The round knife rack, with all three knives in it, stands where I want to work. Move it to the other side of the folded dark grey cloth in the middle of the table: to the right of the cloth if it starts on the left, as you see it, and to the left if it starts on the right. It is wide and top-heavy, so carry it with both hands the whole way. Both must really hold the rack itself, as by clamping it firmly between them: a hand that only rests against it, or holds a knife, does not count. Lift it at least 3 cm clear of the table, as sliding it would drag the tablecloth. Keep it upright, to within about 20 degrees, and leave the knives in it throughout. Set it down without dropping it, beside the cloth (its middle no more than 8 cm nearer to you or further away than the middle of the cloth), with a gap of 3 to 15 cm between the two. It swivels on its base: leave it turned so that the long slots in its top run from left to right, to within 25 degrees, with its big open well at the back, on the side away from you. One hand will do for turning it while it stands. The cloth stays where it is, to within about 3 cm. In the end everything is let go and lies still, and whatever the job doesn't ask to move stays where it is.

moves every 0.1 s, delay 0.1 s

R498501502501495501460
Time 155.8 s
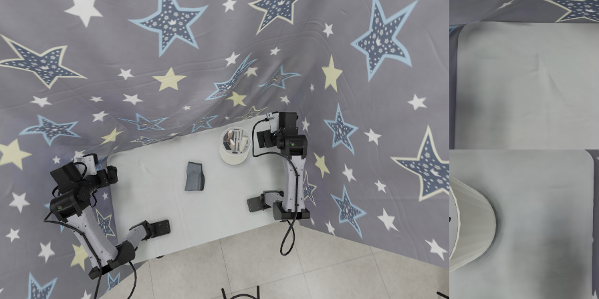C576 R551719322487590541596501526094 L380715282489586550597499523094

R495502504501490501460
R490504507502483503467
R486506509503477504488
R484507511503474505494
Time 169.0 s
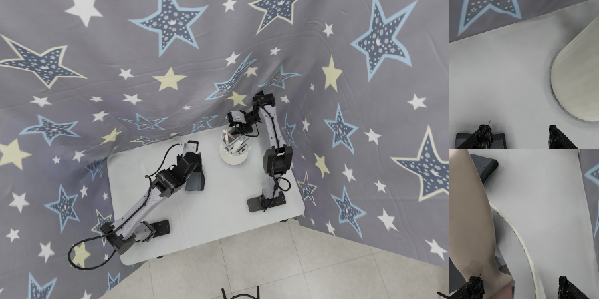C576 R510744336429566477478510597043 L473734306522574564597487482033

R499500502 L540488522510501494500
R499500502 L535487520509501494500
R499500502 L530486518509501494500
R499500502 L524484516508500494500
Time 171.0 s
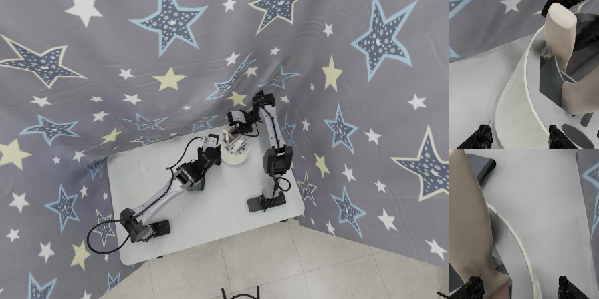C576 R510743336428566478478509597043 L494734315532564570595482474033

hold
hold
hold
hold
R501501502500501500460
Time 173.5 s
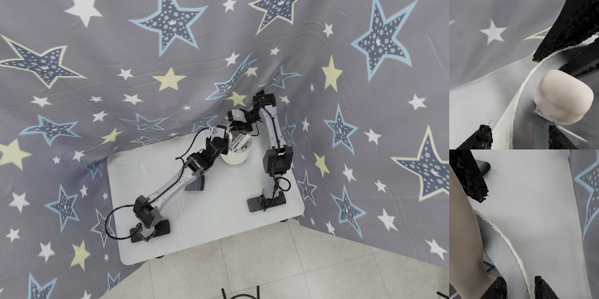C576 R509742338427565480479507598018 L502741328533561572594483471033

R502505497 L495514500496501500500
R502505497 L495513500496501500500
R502505497 L495513500496501500500
R502505497 L495513500496501501500
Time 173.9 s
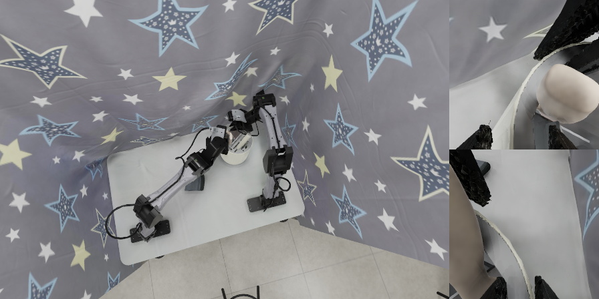C576 R509742338427565480479507598018 L503741329534561571594482471033

R502505497 L496512498497501501500
R502505497 L496512497497500502500
R502505497 L496511496497500503500
R502505497 L495511495496500504500
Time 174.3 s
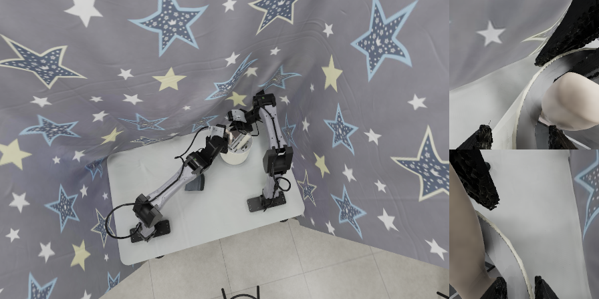C576 R509742338427565480479507598018 L503741330536560571593480470033

R502505497 L495511495496500504500
R502505497 L495511495496500504500
R502505497 L495510495496500504500
R502505497 L495510495496500504500
R502505497 L495509496497500503500
R502505497 L496509496497500503500
R502505497 L496509496497500503500
R502505497 L496508496497500503500
R502505497 L496508496497500503500
R502505497 L496508496497500503500
R502505497 L496508496497500503500
R502505497 L496508496497500503500
R502505497 L496508496497500503500
R502505497 L496508496497500503500
R502505497 L497507496499497510468
R502505497 L498507496501494516468
R502505497 L496509497501494517484
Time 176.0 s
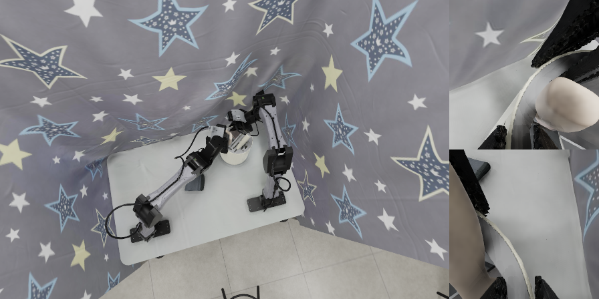C576 R509742338427566480480507598018 L503741330535561572594481471017

R503505497 L496509498501496513485
R503505497 L496509497501498510486
R503505497 L497509497500499508490
R503505497 L497509498500499508490
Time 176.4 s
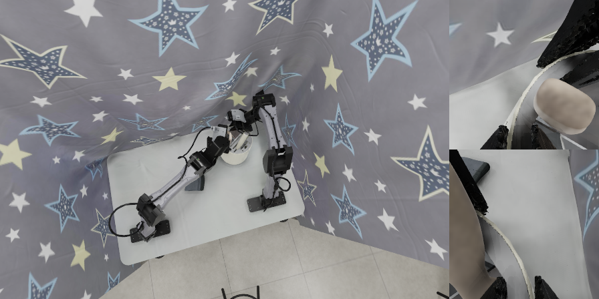C576 R509743338427566480480507598018 L503741330528562573596486474015

R503505497 L497509498500499508490
R503505497 L497509498500499508490
R503505497 L497509498500499508490
R503505497 L497509498500499508490
R503505497 L497509498500499508490
R503505497 L497509498500499508490
R503505497 L497509498500499508490
R503505497 L497509498500499508490
R503505497 L497509498500499508490
R503505497 L497509498500499508490
R504505497498499498514 L497507497500500504490
R504505496499498498511 L497505497500500501490
R504505496499498498509 L498505496
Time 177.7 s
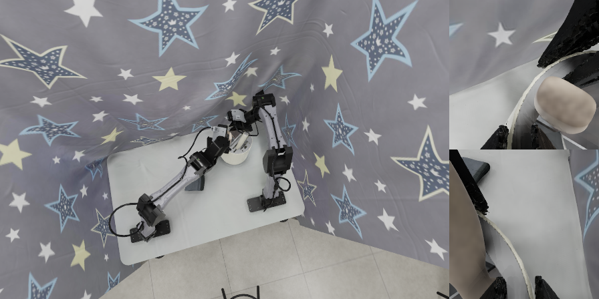C576 R509743338427566480480507598024 L502741330528562573596487475015

R504505495498499498500 L501503496
R504505495498499498500 L501502496
R504505495498499498500 L501502496
R504505495498499498500 L501502496
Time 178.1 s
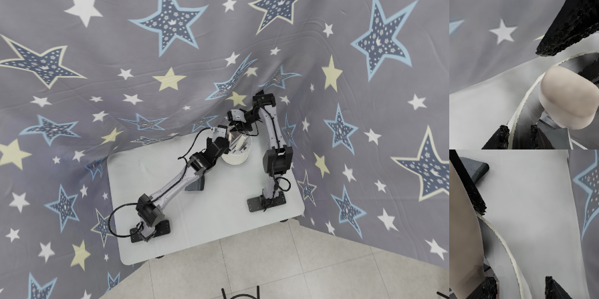C576 R509742338427565480479506598029 L502742329528562574596488474014

R504505495498499498500 L501502497
R504505495498499498500 L501502497
R504505495498499498500 L501502497
R504505495498499498500 L501502497
R504505495498499498500 L501502497
R504505495498499498500 L501502497
R504505495498499498500 L501502497
R504505495498499498500 L501502497
R504505495498499498500 L501502497
R504505495498499498500 L501502497
R506502497499502497500 L501502500500503500490
R507500499501504497500 L501501503500505500490
R507500499501504497500 L501500503500505500490
R509501499501506496500 L502501505500508500490
R512502498501508495500 L503501506500511500490
R512502497501508495500 L503501506500511500490
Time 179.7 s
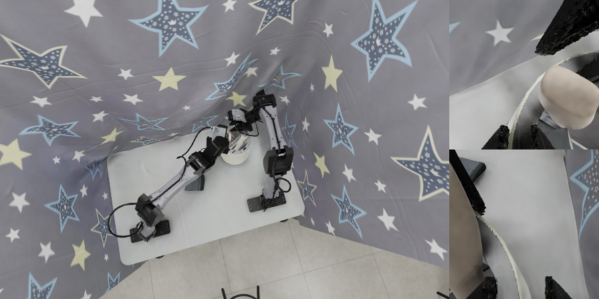C576 R509742338427566483482506598029 L502742330531562572595488471014

R513504497501508494500 L503502507500511500490
R513506497500508493500 L504502507500511500490
R512506497499507493500 L504502506500508500490
R511506497499505494500 L503502505500506500490
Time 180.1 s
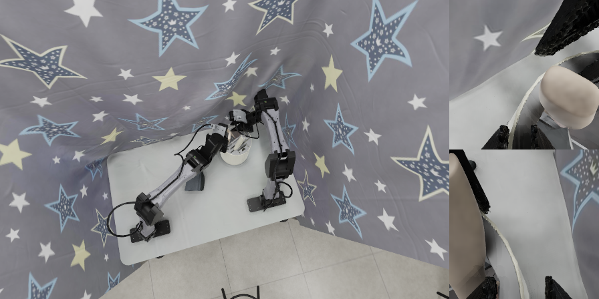C576 R511742338426567488488504599029 L503742331537562569591488462014

R510506496499504494500 L503502504501503500490
R510506496499503494500 L503502504
R510506496499502494500 L503502503
R510506496499502495500 L503502503
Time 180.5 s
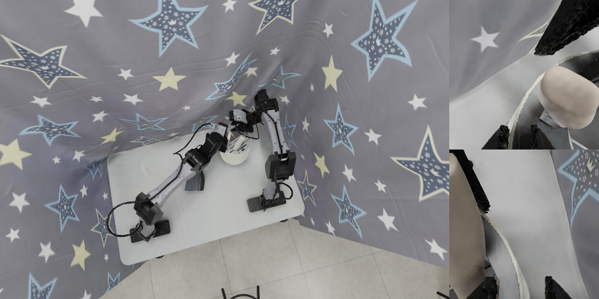C576 R511742339427567490490504599029 L503742332539562568591488459014

R510506496499502495500 L503502503
R509506496499502495500 L503501503
R509506496499502495500 L503501503
R509506496499502495500 L502501503
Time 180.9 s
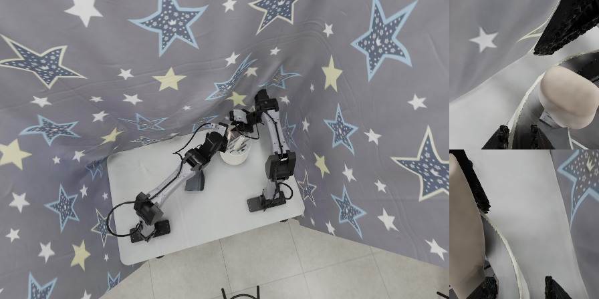C576 R511742339427567490490504599029 L503742332540562568590488458014

R509506496499502495500 L502501503
R509506495499502495500 L502501503
R508506495499502495500 L501501503
R508506495499502495500 L501501503
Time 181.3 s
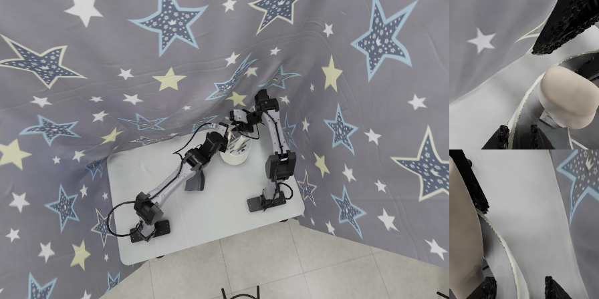C576 R511742339427567490491504599029 L503742332540562567590488457014

R507506495498501495500 L500501502
R506506495498501496500 L500501502
R506506495498501496500 L500501502
R506506495498501496500 L500501502
R506506495498501496500
R506506495498501496500 L499501501
R505506495498501496500
R505506495498501496500 L499501501
R506506495498501496500
R505506495498501496500
R504501496498501496500
R503497497498501497500 L499502501
R505497495497501496500 L499502501
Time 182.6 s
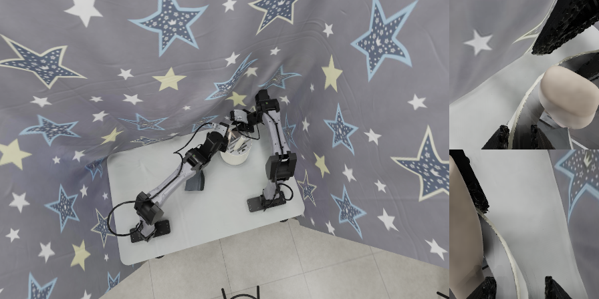C576 R512742339427568491491503600029 L504742332541562567589488456014

R507497492496502496500 L499502501
R506497491496502497500
R505499491495501497500 L498501500
R505501491496501497500 L498501500
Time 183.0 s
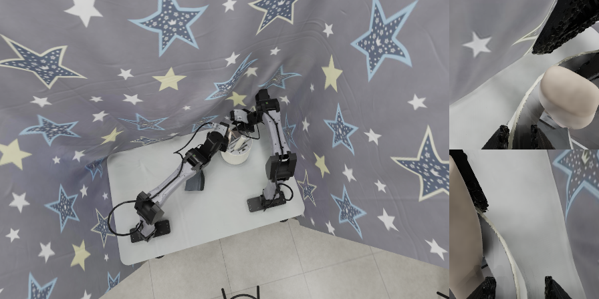C576 R512742339428569492491502600029 L504742332541561568589488456014

R505503492496501498500 L498501500
R505505492496502498500 L498501500
R505505492496502498500 L498501499
R505505492496502498500 L498501499
R505505492496501497500 L498501499
R505505492496501497500 L498501499
R505505492496501497500 L498501499
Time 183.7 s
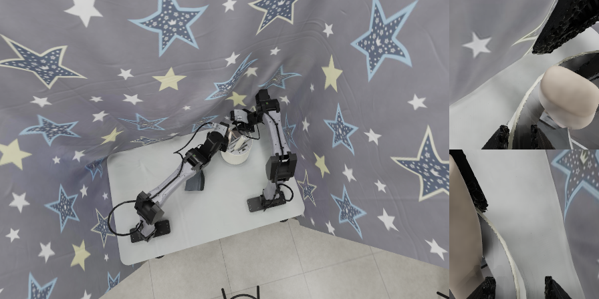C576 R512742340428569493492501600029 L504742332541561568589488456014

R505505492496501497500 L498501499
R504505492495501498500 L498501499
R504505492495501498500 L498501499
R504505492495501497500 L497501499
R504505492495501497500 L498501499
R504505492495501497500 L497501499
R504505492495501498500 L497501499
R504505492496501498500 L497501499
R504505492496501497500 L498499497499499500514
R504505492495501497500 L498497495499499501509
R504505492495501497500 L497496494499499502507
R503504493496501498500 L498493493499500503500
R503504493496501498500 L498496493499500504500
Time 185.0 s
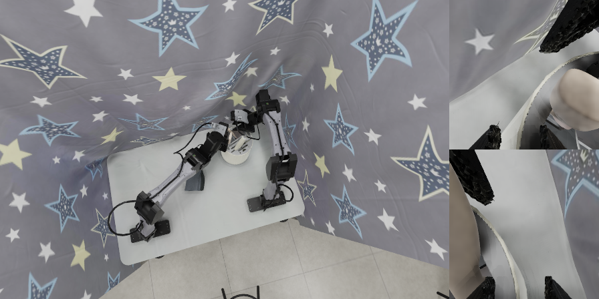C576 R513742339428569493492502600029 L504742332541562568590486459024

R503504493496500498500 L498499494498501505500
R503504493496500498500 L498502495498501506500
R503504493496501498500 L499503495498501506500
R503504493496501498500 L499505496499501505500
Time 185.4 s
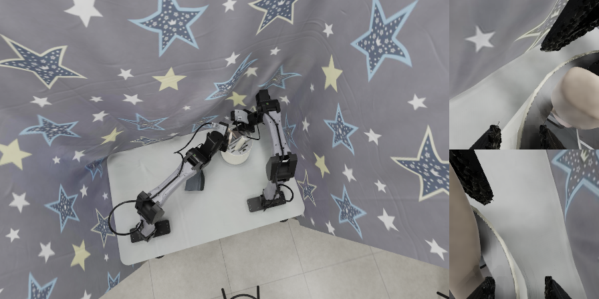C576 R513742339428569493492502600029 L504742332540563567590486459023

R503504493496501498500 L499504496499501505500
R503504493496500498500 L499504496500501505500
R503504493496500498500 L499504496500501505500
R503504493496501498500 L499504496500501505500
R503504493496501498500 L499504496499501504500
R503504493496501498500 L499504496500501504500
R503504493496501498500 L499504496499501504500
R503504493496500498500 L499504496499501504500
R503504493496500498500 L499504496499501504500
R503504493496501498500 L499504496499501504500
R503504493496501498500 L499504496499501504500
R503504493496501498500 L499504496499501504500
R503504493496500498500 L499504496499501504500
R503504493496500498472 L500504495499501504477
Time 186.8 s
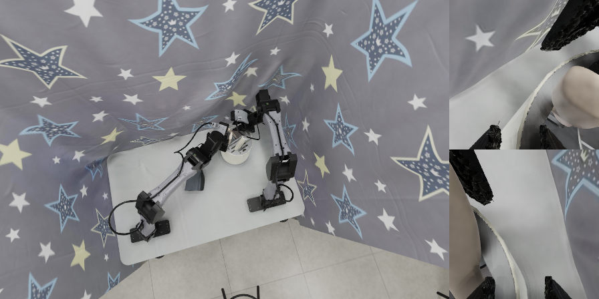C576 R513742339428569493492502600029 L504742332540563567590486459023

R503504493496501498472 L501504495499501504477
R503504498498501498486 L499505495499501505487
R503504497498501498486 L499505495499501504486
R502504497498501498486 L499505495499500504486
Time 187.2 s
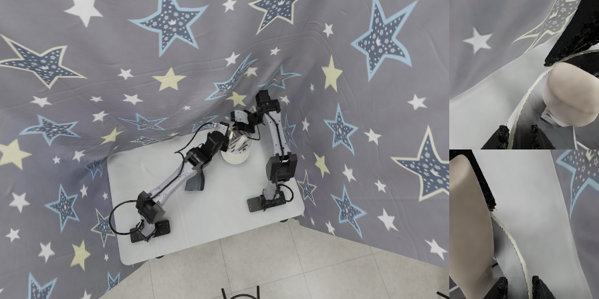C576 R513742338428569492492504600016 L505742332540563567590486459015

R502504497 L498505495499500504490
R503504497 L498505495499500504490
R503504497 L497506496499500504490
R502504497 L497506497499500504490
R502504497 L497506497499500504490
R503504497 L497505497498500504490
R503504497 L497505497498500503490
R502504497 L497505497498500503490
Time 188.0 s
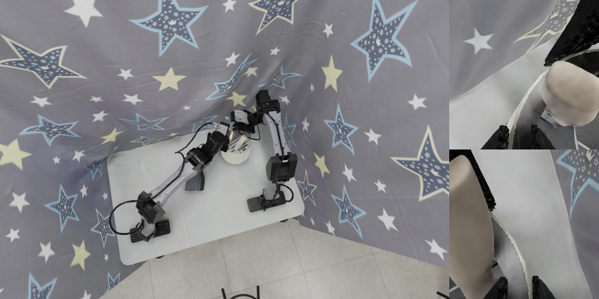C576 R513742338428569492492503600016 L505742332539563567590488459015

R502504498 L497505497
R503504498 L497505497
R503504498 L497505497
R502504497498501498490 L497505497
R501498498499504501490 L503491501502503497490
R500492500499507503490 L508477506506506493490
R499491500499507503490 L509476506506506492490
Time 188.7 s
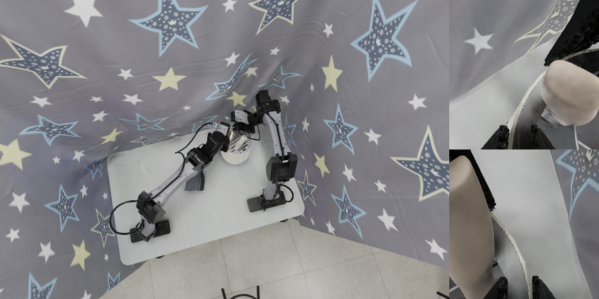C576 R513742338428569492492503600016 L505742332539563568590489459015

R499485499498509505490 L513466507508509489490
R499479498498512507490 L515456508509512487490
R501472498498515507490 L516450509510516487490
R502465498498517507490 L517443508510518487490
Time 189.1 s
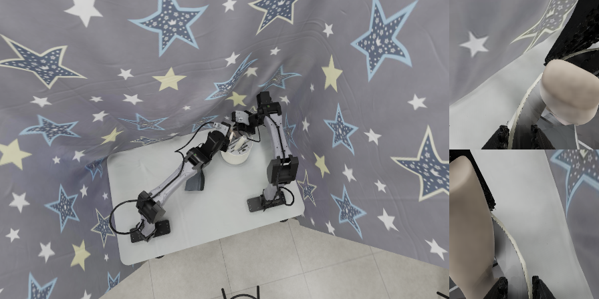C576 R514742338428569496498503600016 L505742332542563566588490454014

R503457498498518508490 L517437507509519487490
R503449498500519508490 L517431506509520487490
R501440495501519509490 L515425503509520487490
R498441495503516509490 L513426500510515486490
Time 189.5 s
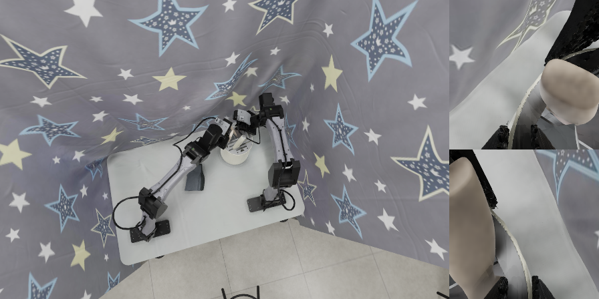C576 R516742339430571503510506599015 L507741335550565557580491441014

R495436494505516510490 L511423499511514486490
R491434493505515511490 L506420497511514486490
R490440495505513511490 L505426498510512486490
R487437494506513511490 L502423496510512486490
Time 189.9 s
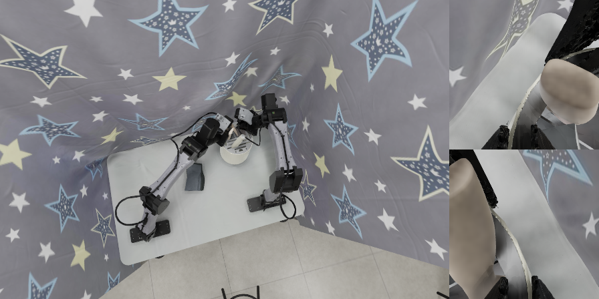C576 R517736338431572510520506598015 L507735335556565551573491432014

R481435492507512511490 L495423493510511485490
R483439494507511510490 L497427495511509485490
R478435492509510510490 L492424492512509485490
R480437493510508512490 L495425492512506486490
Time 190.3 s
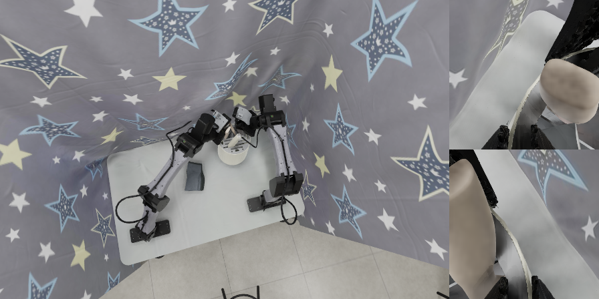C576 R515733337434574514528507596015 L505732335560566546568489427014

R483436494510506513490 L498424491512505485490
R486436494511505514490 L501423492513503485490
R488438495511504514490 L503425492513502485490
R488438495511504514490 L503425493513502484490
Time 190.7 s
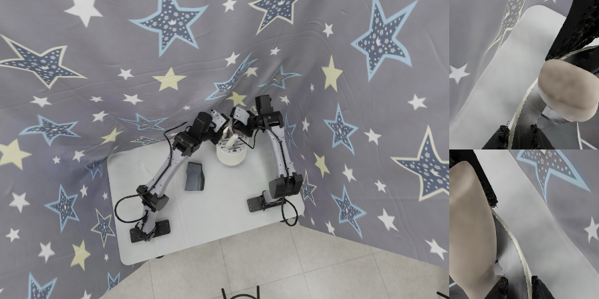C576 R514733336435575515530507595015 L503732335561567543566489426014

R488438495511504514490 L503425493513502484490
R488440495511504514490 L502427493513502485490
R477442492509503514490 L492426492512501485490
R467450490506503514490 L482432490511502486490
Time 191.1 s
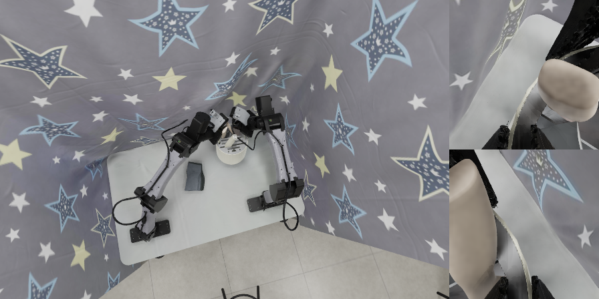C576 R513726335435573520531502595015 L503725334562563546565491424014

R456466489503502512490 L472449489508501488490
R451480491500501512490 L467465489505501489490
R450487493500501510490 L467473490504501489490
R452488495501502510490 L469476492505502489490
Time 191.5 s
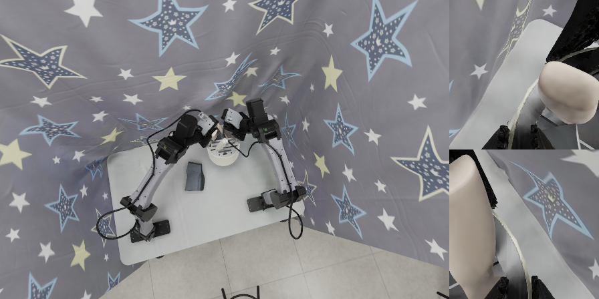C576 R502717330433570523532500595015 L492717328563562548565493424014

R452488496502502510490 L469479491505503489490
R452488497503502510490 L469481491505503490490
R451485497504502511490 L469482490505503490490
R450484498505502511490 L468483490504503491490
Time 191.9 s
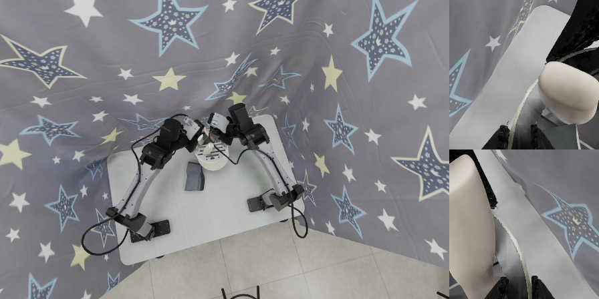C576 R489717324432570522532501595015 L479717323563562547565492424014

R449484499505502511490 L467485490504503491490
R447484500505502511490 L466488490503503492490
R445485500505501511490 L464491489502502492490
R443486500505501511490 L462493490502502493490
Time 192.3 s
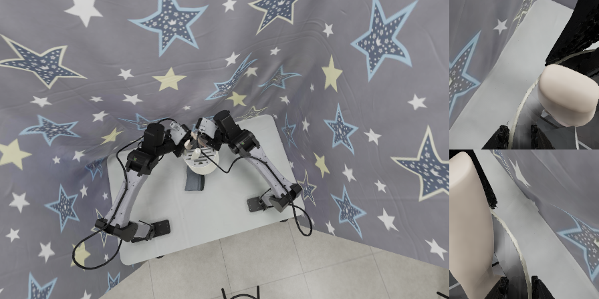C576 R477716319432569523534502594015 L467715317565561546563491423014

R442483500505501511490 L462493490502502493490
R443480500506501511490 L463491489503502493490
R443478499507501511490 L463490488503502493490
R444479498507501511490 L464491488503502493490
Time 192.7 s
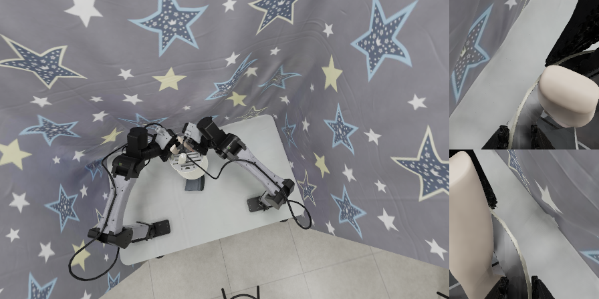C576 R464717314431569522534504594015 L454716313564562545563489423014

R444479498506501510490 L464492487503502493490
R445481498506501509490 L464493487502502493490
R445481497506501509490 L464494487502503493490
R447483495505502509490 L466494486502503493490
